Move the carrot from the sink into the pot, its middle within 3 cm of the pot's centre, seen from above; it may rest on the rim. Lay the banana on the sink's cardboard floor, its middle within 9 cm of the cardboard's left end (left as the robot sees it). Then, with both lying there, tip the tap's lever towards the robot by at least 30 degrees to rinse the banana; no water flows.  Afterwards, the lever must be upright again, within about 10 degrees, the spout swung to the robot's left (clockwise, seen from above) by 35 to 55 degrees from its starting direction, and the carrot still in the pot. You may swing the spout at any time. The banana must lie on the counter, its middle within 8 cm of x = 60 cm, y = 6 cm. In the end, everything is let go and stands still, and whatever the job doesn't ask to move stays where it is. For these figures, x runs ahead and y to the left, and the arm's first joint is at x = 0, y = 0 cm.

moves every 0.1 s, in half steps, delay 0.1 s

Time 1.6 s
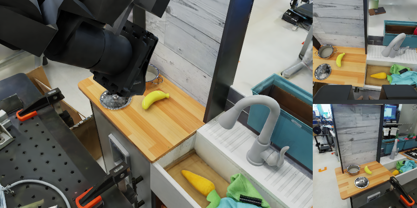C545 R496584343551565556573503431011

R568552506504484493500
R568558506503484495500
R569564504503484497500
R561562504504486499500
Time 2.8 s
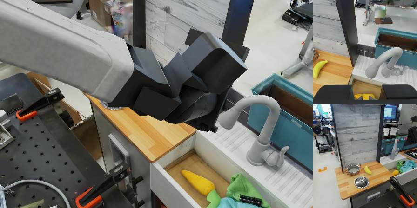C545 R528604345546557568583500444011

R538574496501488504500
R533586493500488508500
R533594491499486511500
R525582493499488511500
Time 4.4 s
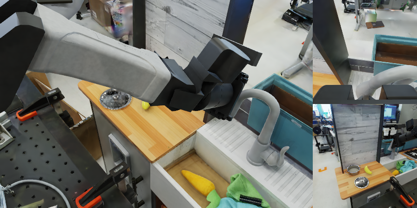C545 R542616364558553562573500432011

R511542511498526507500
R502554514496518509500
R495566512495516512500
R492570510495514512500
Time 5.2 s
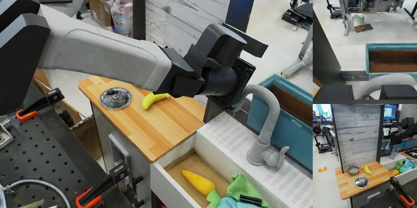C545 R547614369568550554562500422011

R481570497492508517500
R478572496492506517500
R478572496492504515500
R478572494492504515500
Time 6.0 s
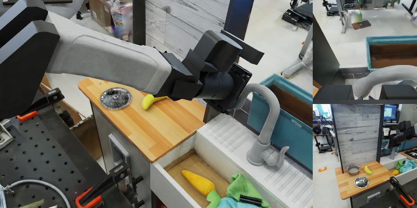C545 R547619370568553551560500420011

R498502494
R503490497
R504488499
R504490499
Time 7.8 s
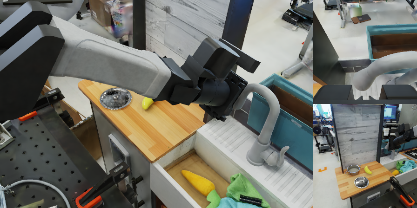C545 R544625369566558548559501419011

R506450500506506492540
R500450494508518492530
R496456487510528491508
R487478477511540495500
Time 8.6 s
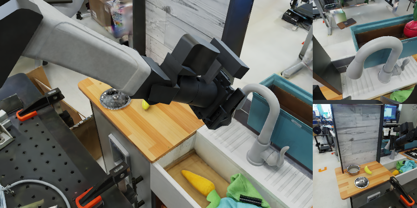C545 R538622362576555533537505407054

R491540475512556499500
R498550478512558499500
R496570478511558501500
R489596476508558506500
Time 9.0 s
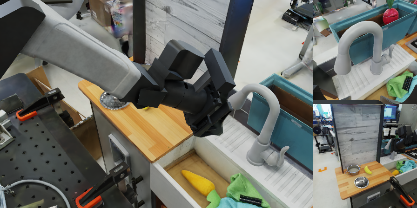C545 R536625359583553516512510401054

R482622472505556511500
R479628470505556511500
R481616470505556511500
R482602472505556511500
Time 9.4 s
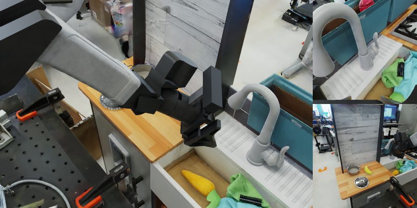C545 R535635356584554497486516402054

R482596474505556509500
R477600471503556512500
R471606469502554514500
R466602468496542516500
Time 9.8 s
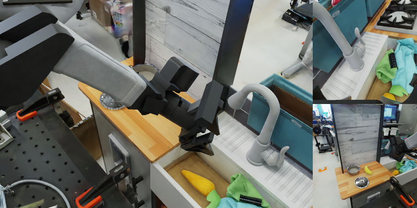C545 R536640355582554482465523409054

R462598467494536516500
R462590469494530516500
R465584472494528514500
R464580477494524514500
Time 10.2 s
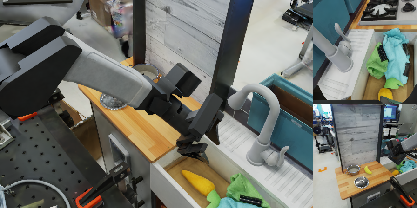C545 R535647353576556467446526420054

R465574479492518515500
R463576479492516515500
R465576479492516515500
R465578479491518513500
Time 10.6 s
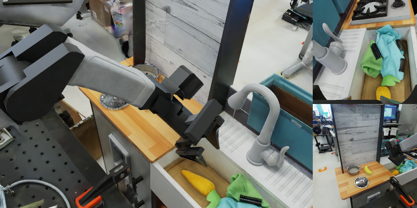C545 R535650352572558462439527426054

R465574479491514513500
R463570479489510513500
R464564481489506513500
R469558486489502513500
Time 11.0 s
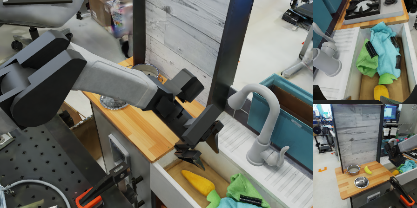C545 R534652351569558457434527430054

R472556487489500511500
R472554489489500511500
R472552489491500511500
R476542490492500510500
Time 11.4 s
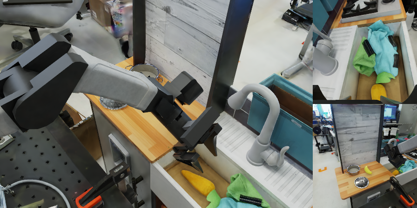C545 R532655350568559456433524430054

R488522493495500505500
hold
R509488504
R512486505
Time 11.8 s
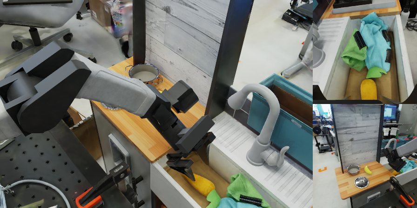C545 R528660348565561454432518429054

R509490504
R507490504
R507492502
R507492502
R507492502
R507492502
R507492502
R507492502
R505492503
R505494503
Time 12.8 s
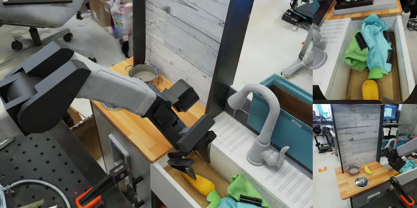C545 R529660349565560454432519429054

R502494501
R502494501
R502496501
R500496500
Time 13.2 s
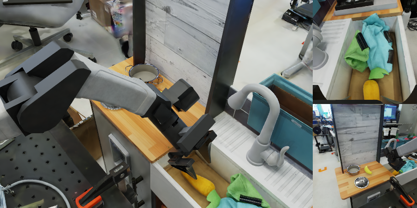C545 R530660349566560454432520429054

R500496500
R502498499
R505500496498500499500
R511506493495502495500
R516512489490502492500
R523520485487502489500
R516540477481502491500
R498560471481500497500
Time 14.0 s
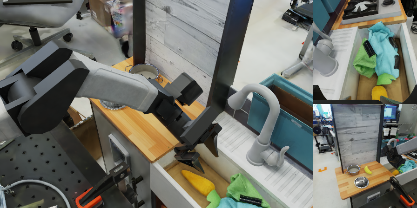C545 R535655350570554453433525430054

R487574466480500503500
R487570468483500505500
R490564472485500504500
R493560475487500504500
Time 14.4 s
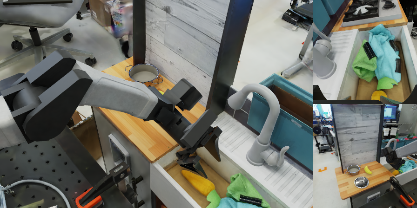C545 R536659349571550450434523429054

R494556477489502505500
R492552479491502505500
R487554477491502507500
R480560472490500509500
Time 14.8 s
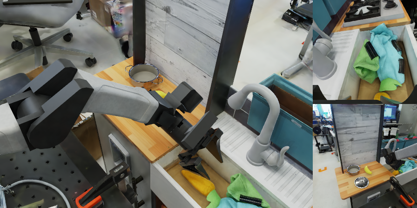C545 R538660349573547450435525429054

R478560473491500511500
R478558473491500511500
R480556472491500511500
R480556474491500511500
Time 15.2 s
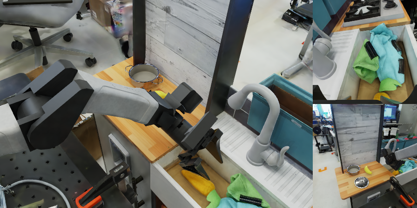C545 R538660349573547450435524428054

R480556472491500511500
R480556474492502510500
R481548476492502508500
R488530480493502506500
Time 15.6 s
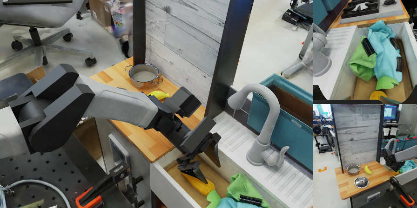C545 R537664348572547449434522428054

R495508489
R501494496
R502490499
R501494502
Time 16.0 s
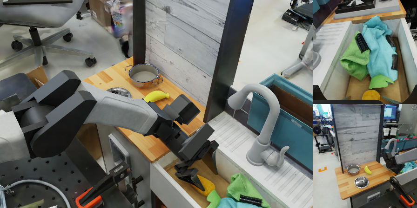C545 R535668345570548448433519428054

R501494502
R501494502
hold
hold
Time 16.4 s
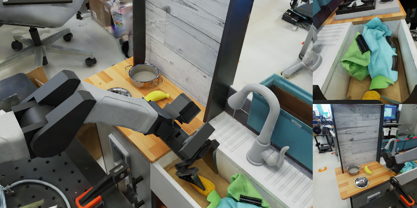C545 R535667346570548447433519428054

hold
R498512499508496508500
R496522499514494513500
R496526501517494516500
R504514507518494514500
R506510515522494513500
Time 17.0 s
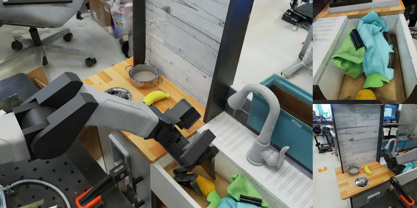C545 R534671343568552448433516428054

R503510520522492513500
R503512518525494514500
R502512516525494514500
R500512515523494514500
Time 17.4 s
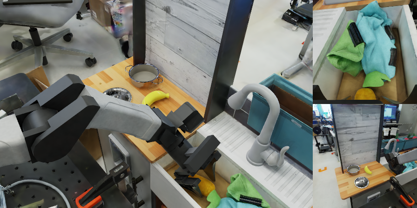C545 R534673344566558453433517427054

R499510513522496511495
R499510513519496509495
R500510515519496507494
R500508515516498506500
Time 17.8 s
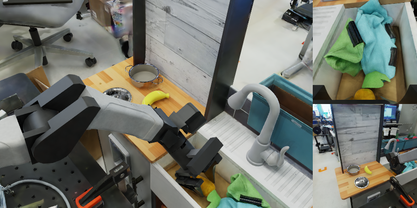C545 R534674343565561455433516427047

R500508515516498506500
R500508515516498506500
R500508515516498506500
R500508515516498506500
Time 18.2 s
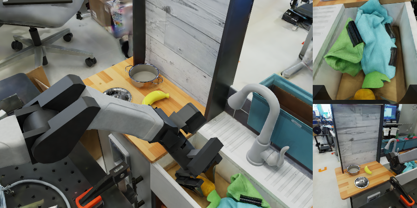C545 R534674343564562455433516427046

R500508515516498504495
R500508515516498504495
R500506516516498504490
R500506516513498503490
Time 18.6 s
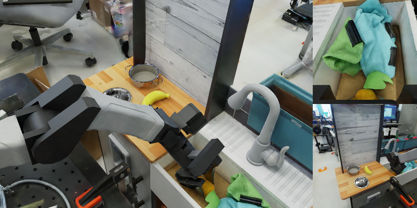C545 R534674343564563455433516427039

R500506516513498503490
R500504516511498501490
R500504515509498502495
R500502515509498502490
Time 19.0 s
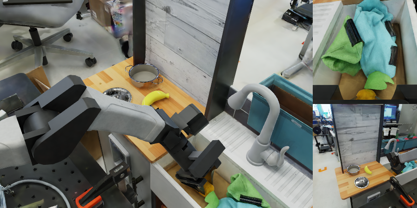C545 R534674343563564456433517428028

R500502515509498502495
R500502515509498502495
R500504515509498502495
R500502515509498502505
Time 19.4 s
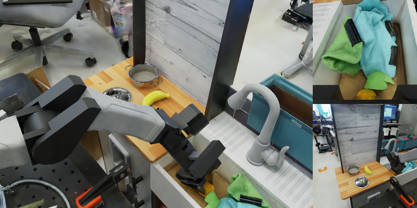C545 R534674343563564457433517428027

R500504515509498502500
R500502515509498502500
R500502515509498502500
R500504515509498502500
R500504515509498502500
R500502515509498502500
R510480522510498497500
R522460527513498494500
R536440532514494492500
R547420537518492489500
R556402538517488487500
R564384536514484484500
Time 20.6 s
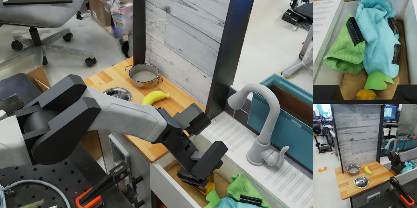C545 R534674345563567460433520428027

R553378533512482484500
R540380532512480482500
R516384535510480483500
R500388537510480483500
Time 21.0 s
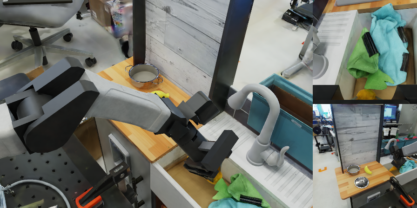C545 R538664347565569468438525426027

R487382543512480482500
R483374550513478480500
R478362556515476479500
R474356565516474477500
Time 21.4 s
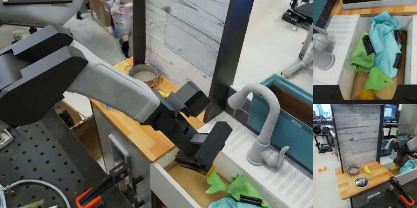C545 R531653346566571476443527422027

R467360584518472476500
R462368594518470476500
R462394604517470479500
R463416608514472482500
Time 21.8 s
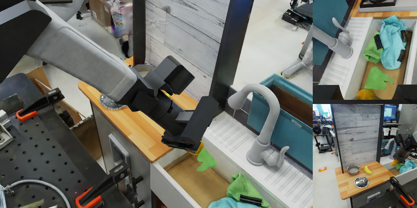C545 R523637354571570489453535419027

R468434602512476484500
R465448599511478487500
R463454599511480487500
R466452603513480486500
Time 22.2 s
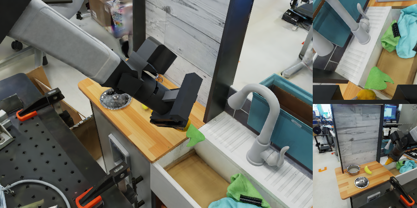C545 R516633367573569501463540416027

R478452585511484487500
R478458587511486487500
R479464591513486488500
R477468604515484487500
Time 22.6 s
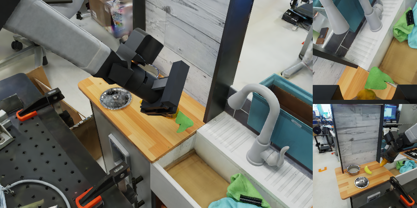C545 R510633377572569508470541414027

R485468595513488488500
R483482598513486488500
R479504597510486491500
R473524597509486493500
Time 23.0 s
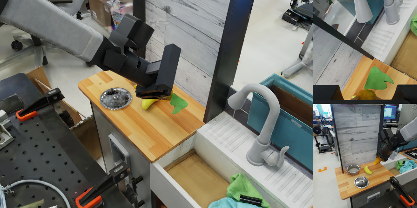C545 R507629389573566518478547415027

R472528580507488496500
R470520585507486496500
R474508594511486493500
R478502608512484492500
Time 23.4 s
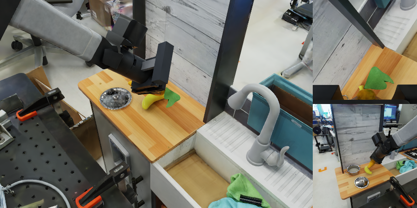C545 R503633399571566524484549414027

R474502588511488493500
R468512588507486496500
R464520587505486496500
R466524594507486496500
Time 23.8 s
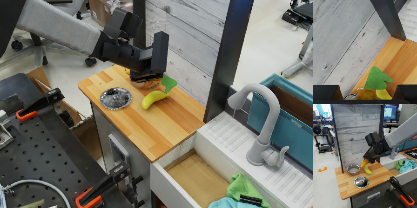C545 R501632411571563532490554416027

R460536588503486497500
R459542578502488499500
R465546562498490501500
R472550543496494501500
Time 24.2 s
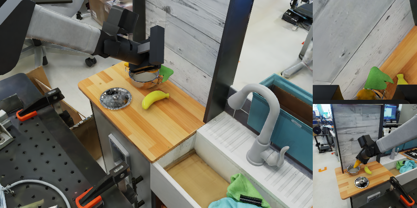C545 R498634426570559541498559419027

R481548528
R483548521
R483544519
R480536516
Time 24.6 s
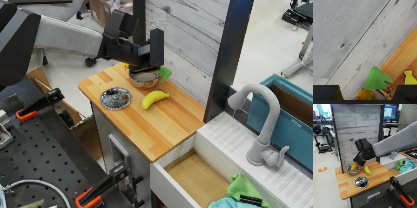C545 R498639430569559542499559419027

R480534516
R478532517
R481532520
R480536518
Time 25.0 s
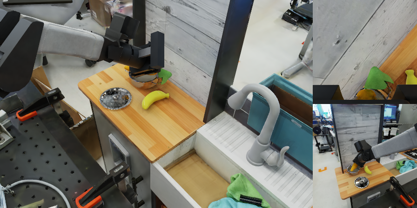C545 R498641431568559542499559419027

R479534514
R478530510
R479524506
R482520509
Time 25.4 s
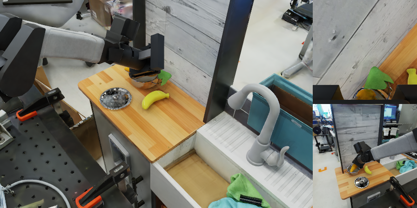C545 R498644432568560542499559419027

R482518509
R482518509
R483518507
R490514503
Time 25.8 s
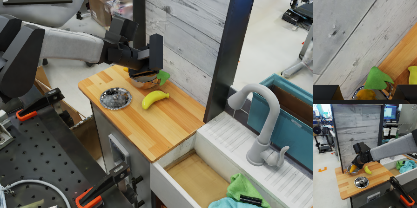C545 R496645433568560543499559419027

R499506498
R509498493
R509498493
R509498493
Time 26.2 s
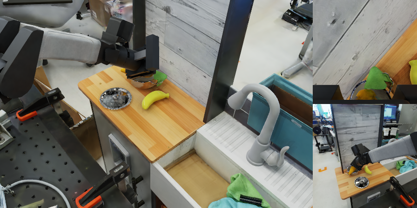C545 R494646433568560542500558418027

R507498494
R505500496
hold
hold
R500500500500498500521
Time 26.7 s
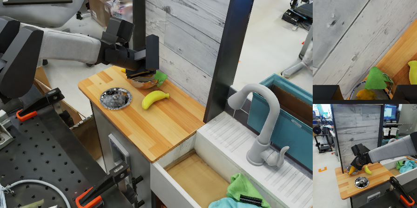C545 R495646433569560542499558418027

R500498500500498500521
R498498501500498500513
hold
hold
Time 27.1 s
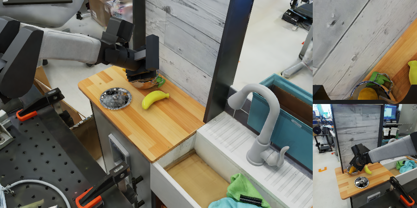C545 R495646433569560542499558418048

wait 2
R502470508506498498500
R509442516509498495500
R513410525514498492500
R517382531518498489500
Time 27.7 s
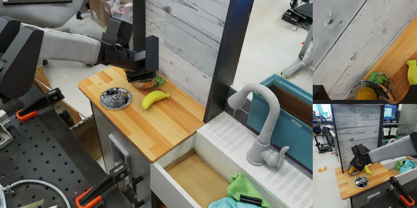C545 R494647433568560541499557418048

R519356532515496487500
R519362532515496487500
R518354528513492488500
R509368510499486488500
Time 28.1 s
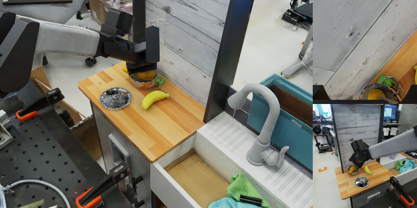C545 R496638435570557544501560420048

R502378491487480489500
R497402466475472490500
R496422449469468492500
R496448433462466492500
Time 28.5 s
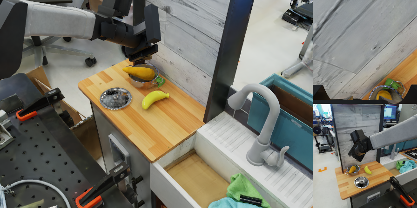C545 R496627434569556545509555417048

R497466422459464493500
R495480421459464493500
R494484425459462493500
R492496432459462493500
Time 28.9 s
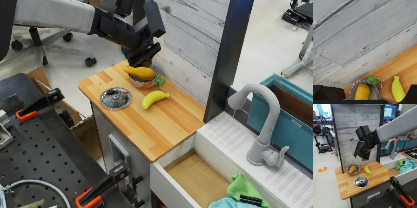C545 R494626421563566542524534409048

R492506440461462492500
R495496460472470495500
R497500466476474496500
R501496473480476495500
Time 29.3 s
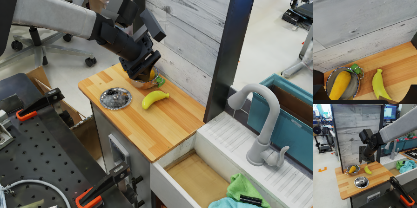C545 R492633412557573537539516409048

R501504473481478497500
R500508471483482498500
R501510473485484500500
R499514475486488502500
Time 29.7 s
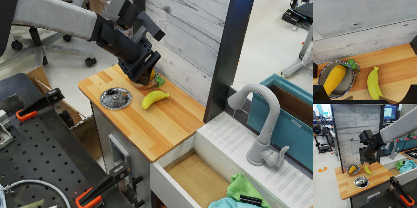C545 R492634409556575536546507412048

R500512479488490501500
R501514481490490501500
R501516481490490503500
R499520482490492503500
